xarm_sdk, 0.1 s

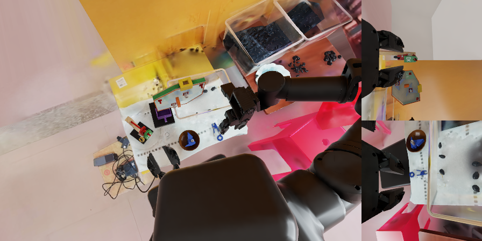R 209 -265 106, -20 3 -98, -16 -99 1, 47. L 255 74 215, 91 4 41, 5 -100 0, 48. Camera 158 26 900, 24 -13 -96, -45 -89 1
right.set_servo_cartesian([209.0, -265.1, 106.3, 179.7, 11.8, -9.4])
right.set_gripper_position(481)
left.set_servo_cartesian([254.7, 73.7, 214.8, 0.2, -65.6, -177.5])
left.set_gripper_position(492)

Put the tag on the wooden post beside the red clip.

finish()
